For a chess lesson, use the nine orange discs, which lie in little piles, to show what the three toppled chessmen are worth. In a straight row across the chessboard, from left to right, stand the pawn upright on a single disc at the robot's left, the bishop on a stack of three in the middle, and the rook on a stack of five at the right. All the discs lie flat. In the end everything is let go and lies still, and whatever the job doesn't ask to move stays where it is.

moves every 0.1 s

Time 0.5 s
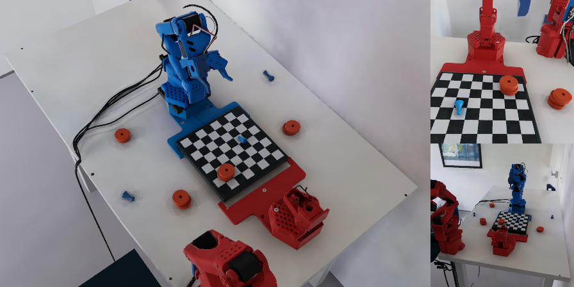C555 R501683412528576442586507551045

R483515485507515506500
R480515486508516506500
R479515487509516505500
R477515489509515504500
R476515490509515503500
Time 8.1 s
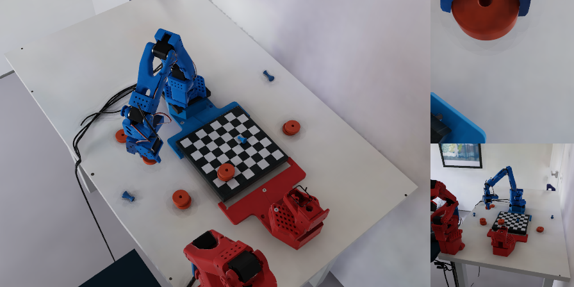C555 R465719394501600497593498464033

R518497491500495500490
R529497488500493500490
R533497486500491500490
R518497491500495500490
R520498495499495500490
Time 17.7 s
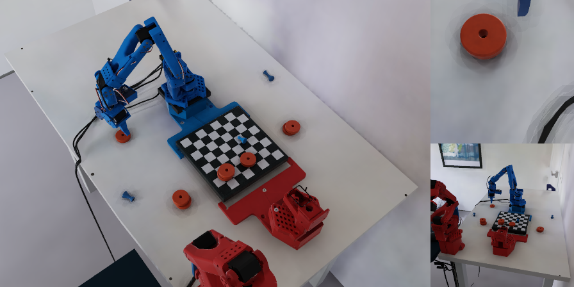C555 R443722418502600498576497435043

R501503502
hold
hold
hold
R502506499
R503510499
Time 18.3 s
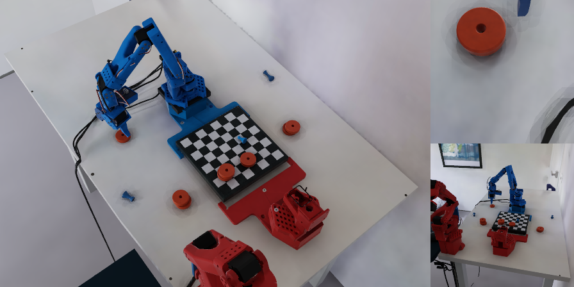C555 R443724418502600498576497435043

R503510499500500500500
R502507499
R501506499
R501507500
R501507499
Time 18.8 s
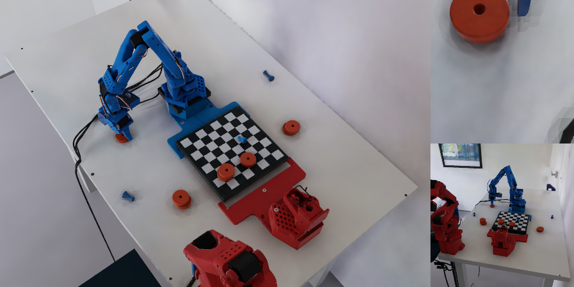C555 R444728418502600498576497435043

R501506499
R500506499
R500503499
hold
hold
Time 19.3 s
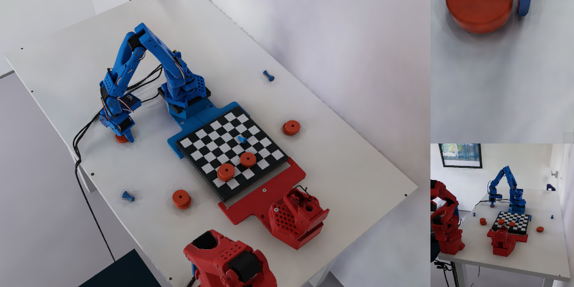C555 R444730419503600498576496435043

hold
R499500499500500501493
R499500499500500501493
R500500499500500500487
R501500500500500500487
R501500500500500500487
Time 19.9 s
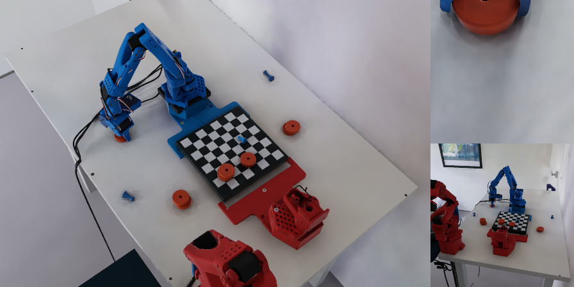C555 R444730418503600498576496435033

R499500499500500500487
R500500500500500500493
R500500500500500500493
R501491498500499500493
R501482497
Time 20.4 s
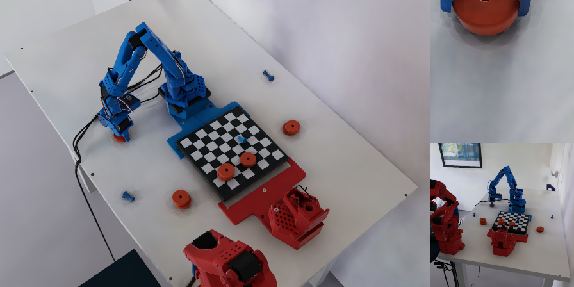C555 R444728418501600497576497436032

R507482486500496501490
R514486476500492500490
R513488478501492499490
R515491478500492500490
R519494475499491501490
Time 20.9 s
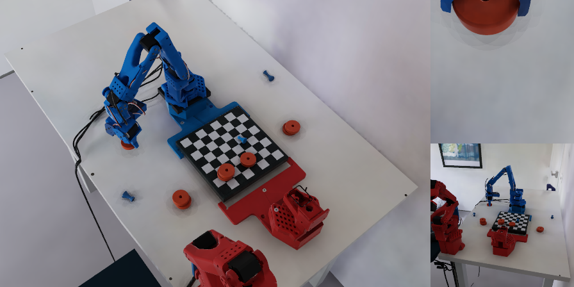C555 R452722406502600498585497447032

R522495474500491500490
R511496486500495500490
R514496488500494500490
R523496483500492500490
R527494479499490501490
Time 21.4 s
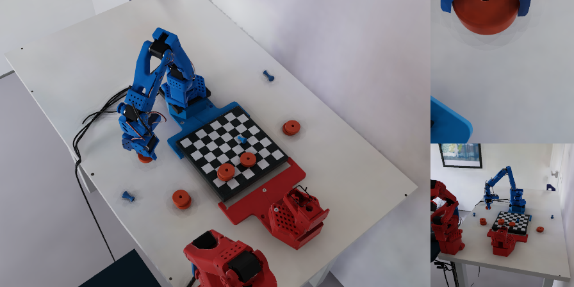C555 R463720397502600499591498459032

R514496488499495501490
R516496491499495500490
R526495488500493500490
R531495486500490500490
R516496492500495500490
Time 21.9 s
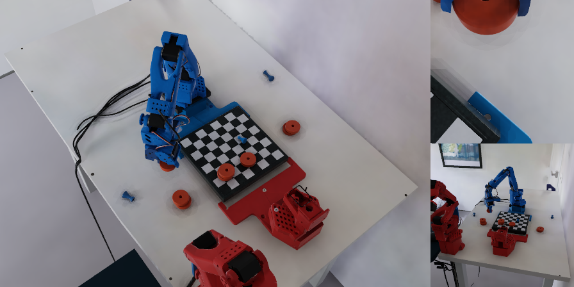C555 R475718391502600498596498472032

R518496495500495500490
R528496494500493500490
R534495493500491500490
R518496496500495500490
R518497499500495500490
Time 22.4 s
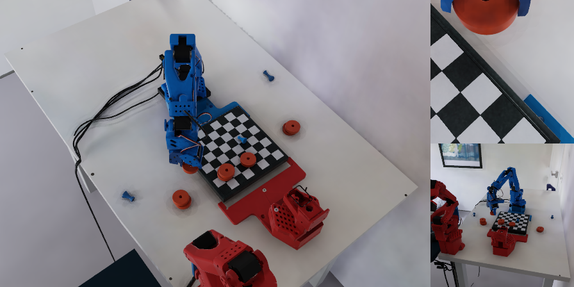C555 R488717388502600498598498483032

R528496501500493500490
R535495501500490500490
R518496500500495500490
R518497503500495500490
R528496506500493500490
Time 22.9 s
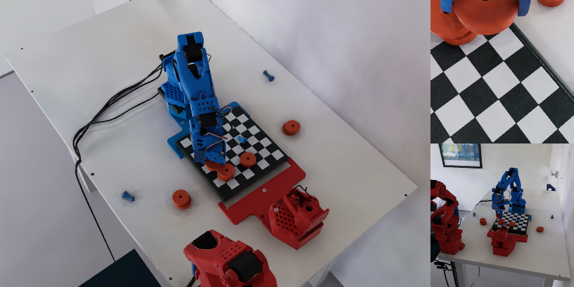C555 R501715390502600498600498495032

R533495508500491500490
R518497504500495500490
R514499505500496500490
R518499508500496500490
R518499508500495500490
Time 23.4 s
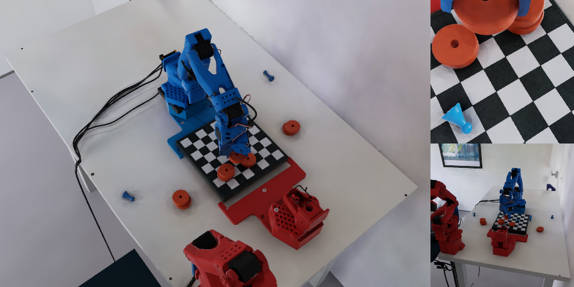C555 R513714393502600497600498506032

R514499506500496500490
R511500505501497500490
R507500504
R504502502
R503505502500499500490
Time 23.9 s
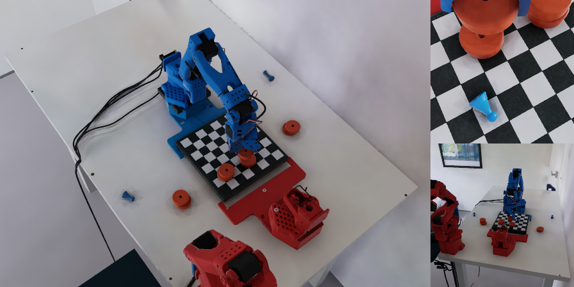C555 R517714396502600498600498510032

R504506502
R503506502500499500490
R503506502
R502505502
R500503501
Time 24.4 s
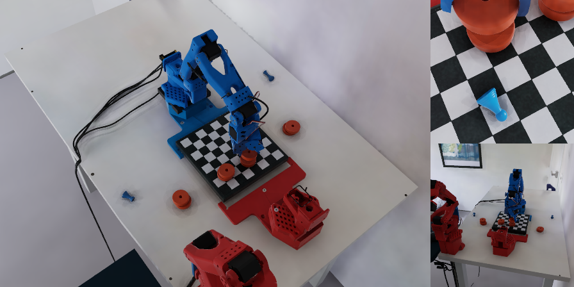C555 R519717396502600498599498511032

hold
hold
hold
R499504500501499501490
R498506499502499501490
R498506498
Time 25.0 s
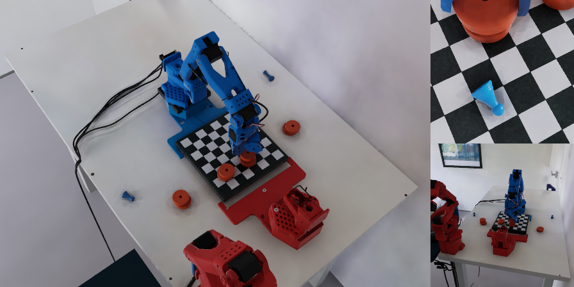C555 R518719397500600500599500511032

R500506498
R500506498
R500505499
R500502499
hold
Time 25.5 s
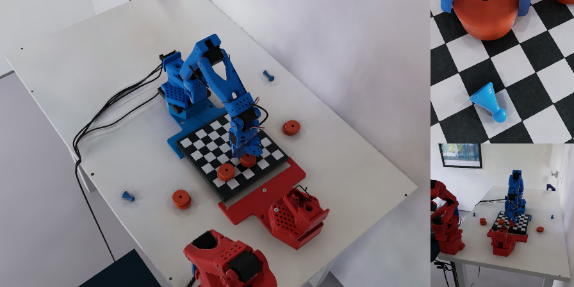C555 R519721397501600500599499511032

hold
hold
R498501500501500501514
R498501500501500501513
R498500499501500500509
R499498499
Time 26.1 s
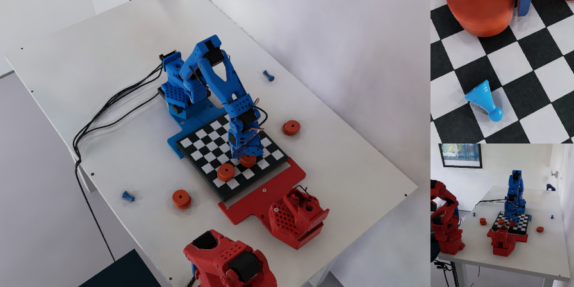C555 R518721397500600501599500512043

R499492499
R500485500
R508484502499494500500
R516486505499487499500
R521491509499483500500
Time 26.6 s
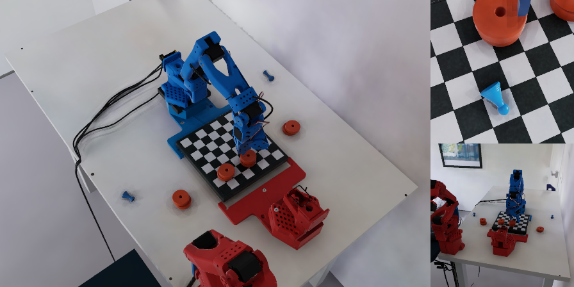C555 R522716398500600500597500523043

R523495510500482500500
R523498512500481500500
R521500514500481500500
R521499516500481500500
R521500517500481501500
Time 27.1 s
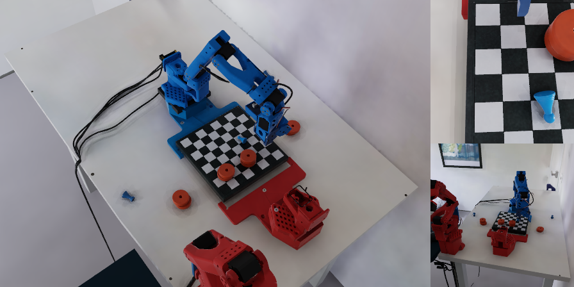C555 R534715405501600499583499555043

R520499518500481501500
R519499518500482501500
R519500520500481500500
R518500520500482500500
R511500513500490500500
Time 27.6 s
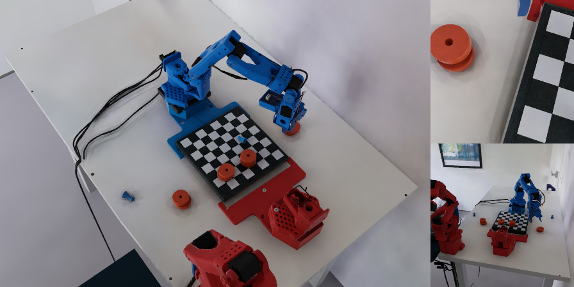C555 R543716414501600500562500579043

R507501510500492500500
R508503511500490500500
R508503512500490500500
R506501509500493500500
R504500506500496500500
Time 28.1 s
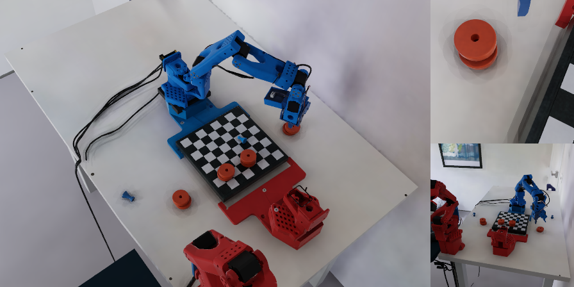C555 R547717419501600499550500586043

R502502504
R502505503500497501500
R502505504500497500500
R502505504500497500500
R502505504
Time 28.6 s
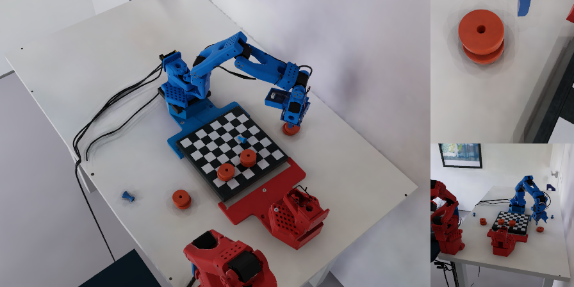C555 R547720421498600500547500588043

R501503503
R502499501
hold
R502499501
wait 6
R500506500
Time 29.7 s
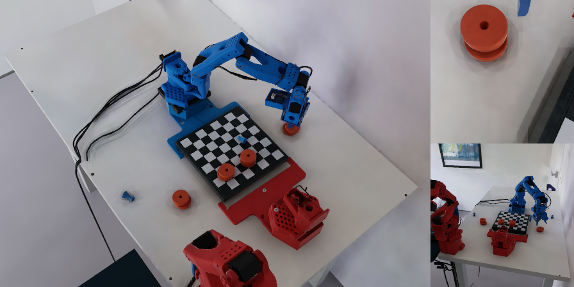C555 R547721421499600500546500589043

R501510500
R500510500
R501505500
R501505500
R500507500
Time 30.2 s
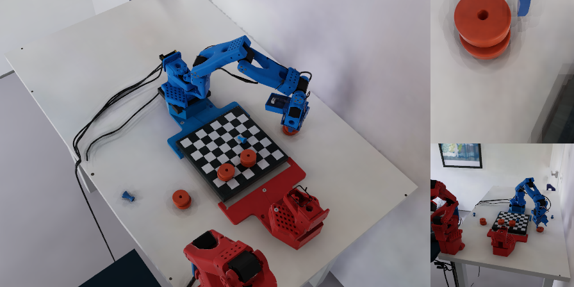C555 R548724421499600500546500589043

R499508500
R500507500
R500506500
R500503500
hold
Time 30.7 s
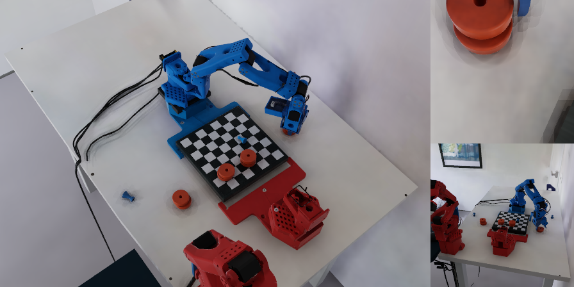C555 R548727421498600500546500589043

hold
hold
R500500500500499500493
R500500500500499500493
R500500500500500500487
R500500500500500500487
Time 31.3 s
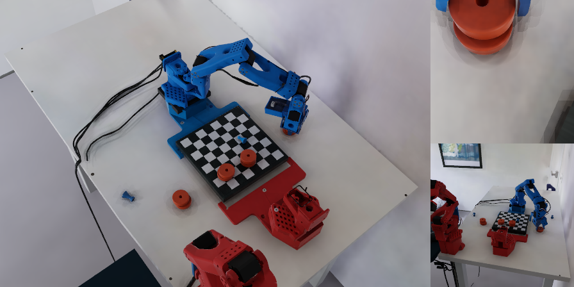C555 R548727421498600500546500589033

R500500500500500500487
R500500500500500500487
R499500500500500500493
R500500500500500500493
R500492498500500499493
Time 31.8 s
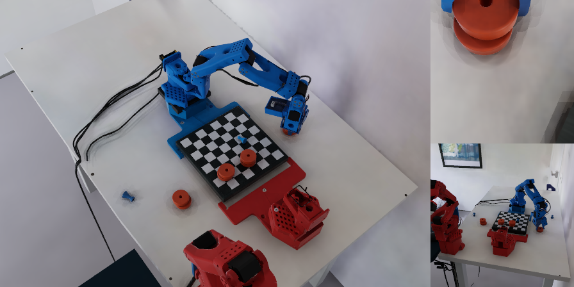C555 R548727421499600500546500589032

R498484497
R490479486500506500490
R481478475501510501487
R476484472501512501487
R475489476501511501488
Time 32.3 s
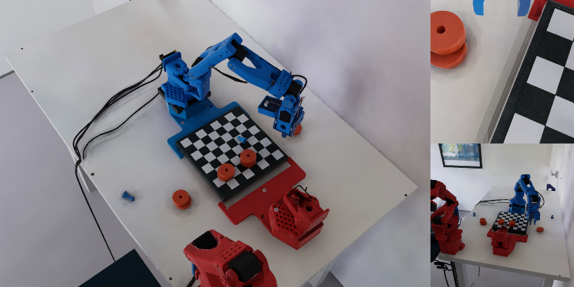C555 R542718411501600500557500582014

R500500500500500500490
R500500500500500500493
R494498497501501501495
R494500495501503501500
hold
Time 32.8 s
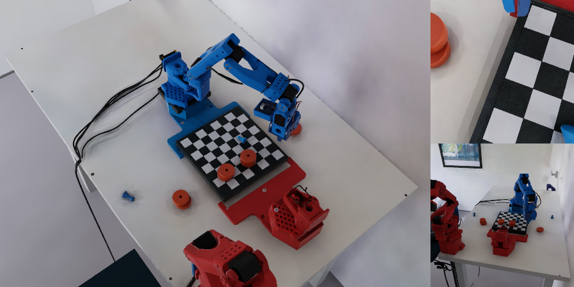C555 R540718410501600500559500581000

hold
R504498506500498500540
R509497512500495501540
R514498516500493501534
R513498515500494500515
R510500514500496501505
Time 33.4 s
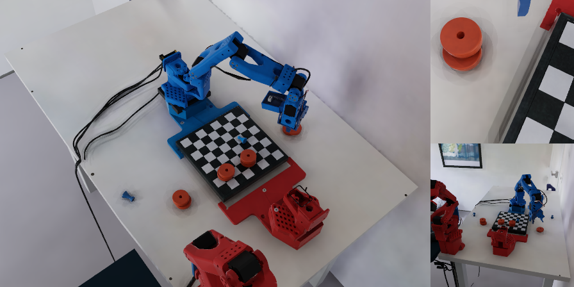C555 R546716416501600499550500587043

R508500510500497501500
R506500508
R503500505
R501503503500499501500
R501506502
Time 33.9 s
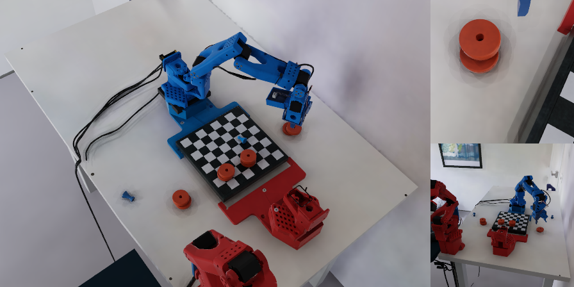C555 R548717419500600500547500588044

R502507503
R501506503
R501507503500499500500
R501505502
R501502502
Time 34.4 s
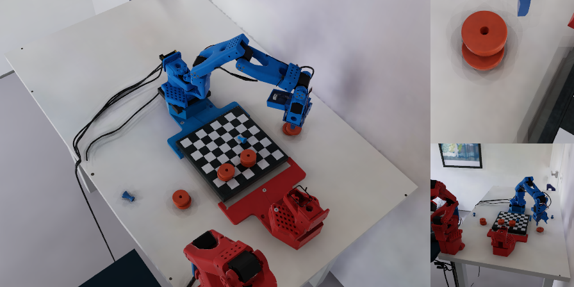C555 R548719420500600500546500589044

hold
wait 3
R499507500
R499512500
R497512500
R499507500
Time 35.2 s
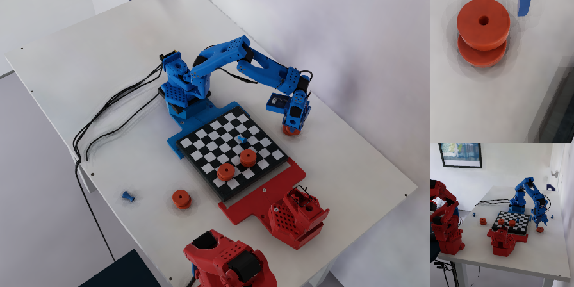C555 R548723420500600500546500589044

R499506501
R499507500
R499507500
R498508500
R499508500
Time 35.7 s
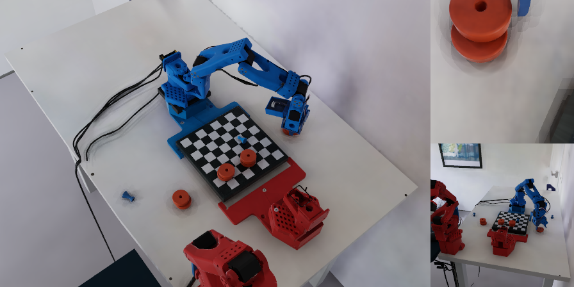C555 R548727420500600500546500589044

R499505501
hold
hold
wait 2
R500500500500500500493
R500500500500500500493
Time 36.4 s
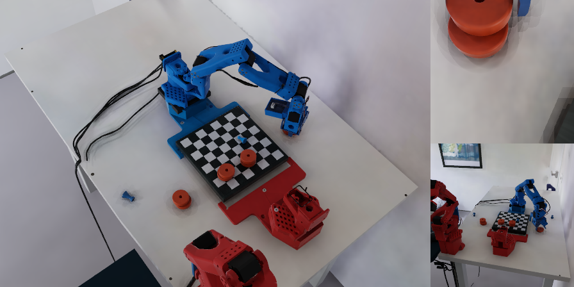C555 R548728420500600500546500589040

R500500500500500500487
R500500500500500500487
R500500500500500500487
R500500500500501501487
R500500499500500500493
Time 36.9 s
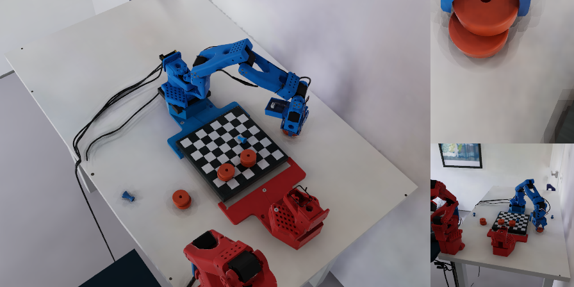C555 R548728420500600500546500589032

R499501500500500500493
R499493499500500501493
R499484498
R491478487500505500490
R484473476500509499490
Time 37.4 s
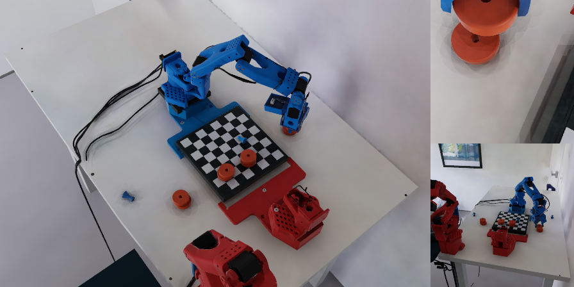C555 R546721417500600500550500586032

R478481473500511500490
R477488476500510500490
R478492478501510501490
R477491479500510500490
R474490480500510500490
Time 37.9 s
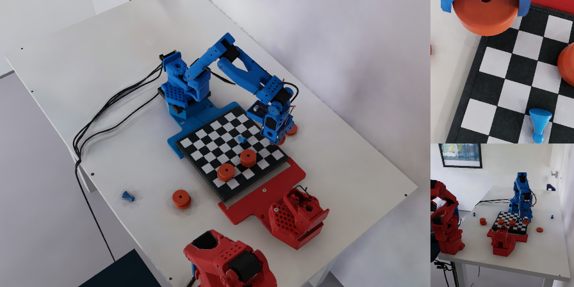C555 R534715405500600501567500574032

R475491481500511499490
R478493486500509499490
R481495490500507500490
R484496492500505500490
R487497493500504500490
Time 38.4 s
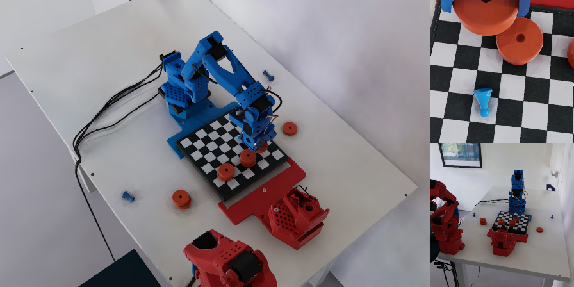C555 R524713398499600501577500564032

R490497494500504500490
R492497496
R494500497499502499490
R494503497
R494504497500502500490
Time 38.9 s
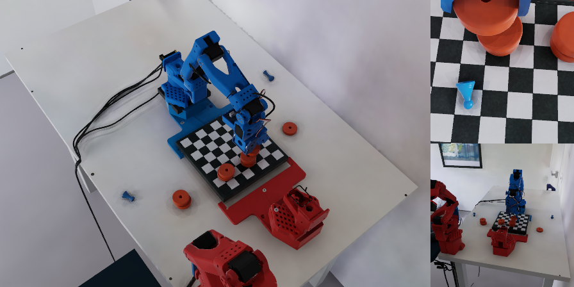C555 R520713397499600502580500560032

R495504497
R495503498500501500490
R497501499
hold
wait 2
R499503498
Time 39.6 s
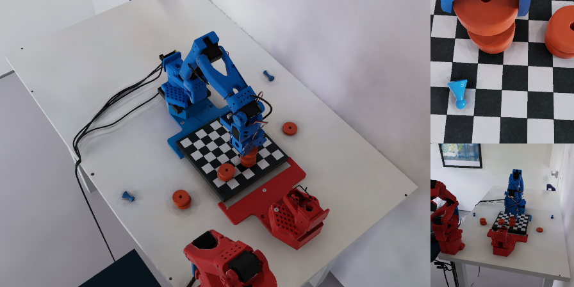C555 R519714396499600501581500559032

R498506498499500499490
R498507499
R498505500
R499505500
R500507500
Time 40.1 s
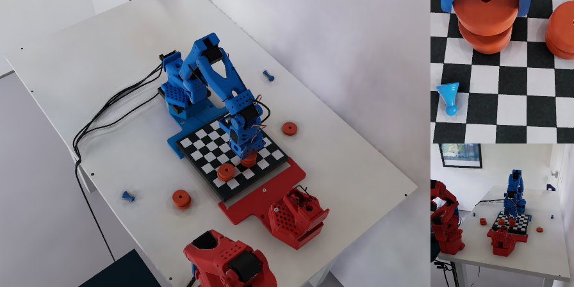C555 R519717396501600500581499559032

R499507500
R499504500
hold
hold
hold
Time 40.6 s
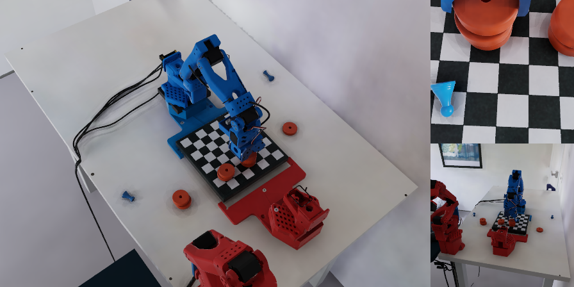C555 R519718396500600500581499559032

R499500500500500500514
R499500500499500500513
R499500500500500500509
R499499499
R499492499
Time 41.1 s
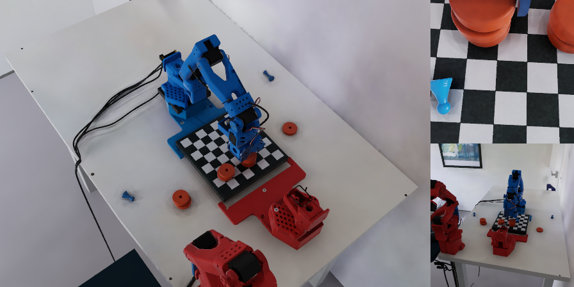C555 R518718396500600501581499559043

R499486499
R493484491499507499500
R486486482498513499500
R480491478498517499500
R478497478499518499500
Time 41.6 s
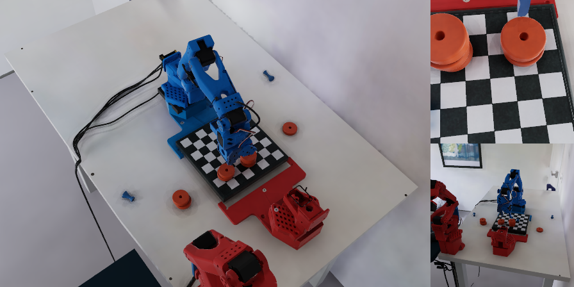C555 R512712388502600498590499543043

R475499478499519499500
R473500480499519499500
R472500482499519499500
R471501483499519499500
R483500491500511500500
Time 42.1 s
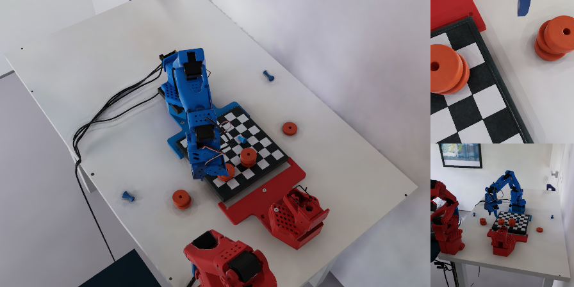C555 R497713378502600495599498511043

R482500493500511500500
R474500490500515500500
R479500493500512500500
R486502495499509500500
R484504495500509500500
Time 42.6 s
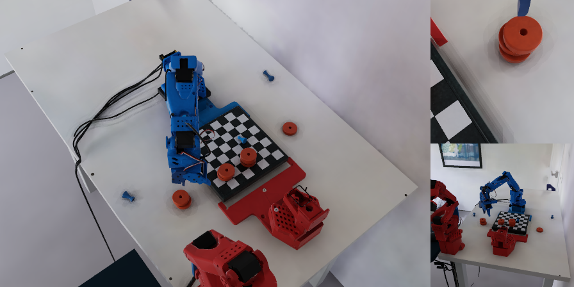C555 R488713374502600494600498493043

R484503495499509500500
R487502496499508500500
R491502498500505500500
R494503499500503500500
R496505499500503500500
